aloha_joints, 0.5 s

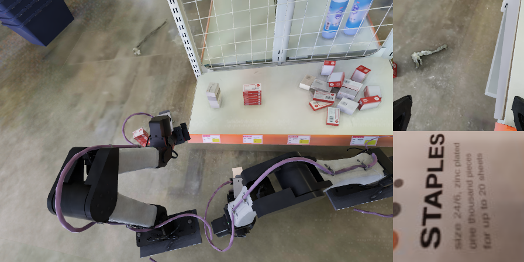R joints 94 148 78 -34 45 110, 95 37 9, 71 -12 -69, -18 -98 0, 36. L joints -20 89 25 23 -14 -11, 346 228 175, 76 -2 -65, -4 -100 -1, 89. Camera -113 41 831, 54 12 -83, -19 -95 -26
[-0.345, 1.555, 0.433, 0.394, -0.238, -0.190, 0.99, 1.635, 2.578, 1.366, -0.599, 0.777, 1.914, 0.41]

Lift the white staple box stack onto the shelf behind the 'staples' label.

[0.209, 1.817, 0.345, 0.990, 0.118, 0.080, 1.00, 1.620, 2.431, 1.319, -0.732, 0.745, 1.895, 0.29]
